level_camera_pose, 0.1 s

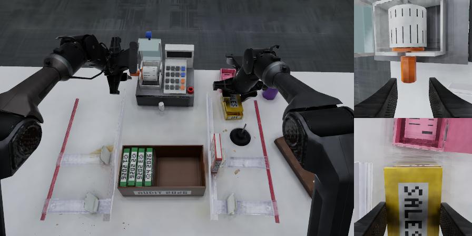R 182 634 483, -8 99 14, 100 7 6, 53. L -153 569 534, 28 84 47, -3 50 -87, 32. Camera 692, 0 84 54, 100 0 0
R545659371492599514600507506053 L462642384528584547497550413032

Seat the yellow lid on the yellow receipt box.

R545659371492599513599508507042
